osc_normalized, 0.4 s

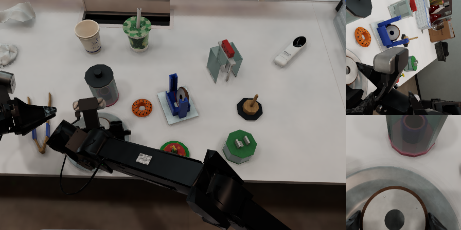R 328 190 47, 68 14 -72, 18 -98 -2, 63. L 299 266 188, 40 -86 -33, -16 -42 89, 34. Camera 8 -6 737, 47 -1 -88, 1 -100 2

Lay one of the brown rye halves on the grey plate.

[-0.001, -0.004, 0.003, 0.000, 0.000, 0.000, -0.36, 0.000, 0.000, 0.000, 0.000, 0.000, 0.000, 0.24]
